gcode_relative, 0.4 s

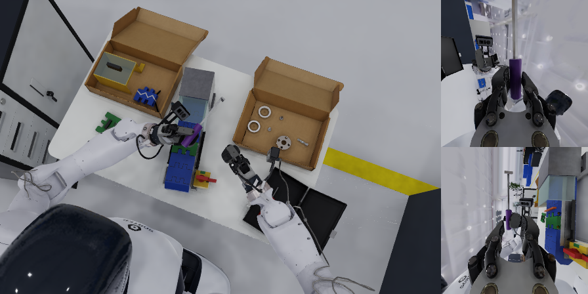R 439 -120 263, 58 81 6, 4 5 -100, 34. L 436 -3 289, 20 -86 46, 11 49 87, 24. Camera 174 -186 1321, 24 9 -97, 36 -93 1

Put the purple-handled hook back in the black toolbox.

T1 G91 G1 X34.9 Y51.8 Z18.7 A9.6 B-1.6 C0.0 S33.8
T2 G91 G1 X0.0 Y0.0 Z0.0 A0.0 B0.0 C0.0 S7.0
